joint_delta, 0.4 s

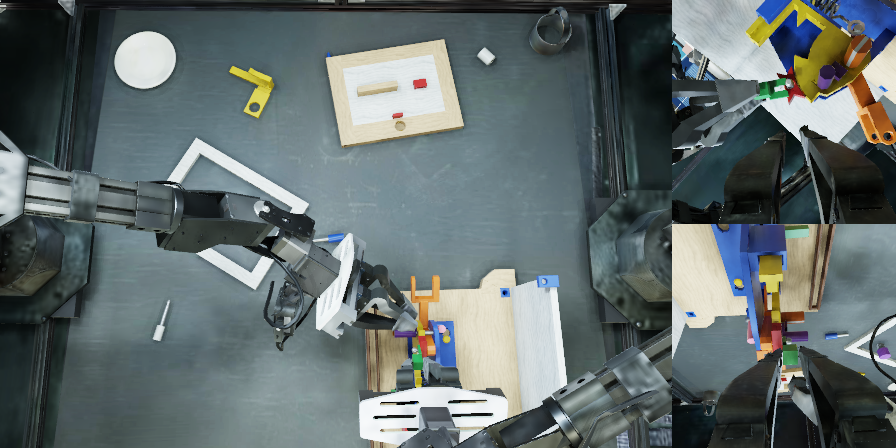R joints 33 17 -5 -19 89 -55, -151 -96 158, 38 2 -93, -2 100 1, 11. L joints 1 17 23 -117 33 -97, -95 -84 161, -48 -81 -35, 69 -10 -72, 10. Camera -122 3 857, 20 0 -98, 1 -100 0

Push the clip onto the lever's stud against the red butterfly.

R500500509499492499494 L500500500500500500499
